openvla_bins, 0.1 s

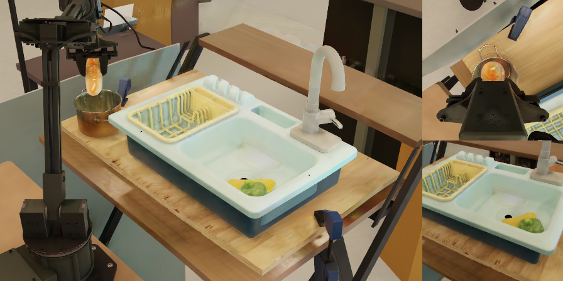R -235 -143 1207, -4 79 61, 98 -7 16, 31. Camera 665, 1 -84 -54

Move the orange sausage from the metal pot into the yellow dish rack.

128 128 128 128 128 128 0
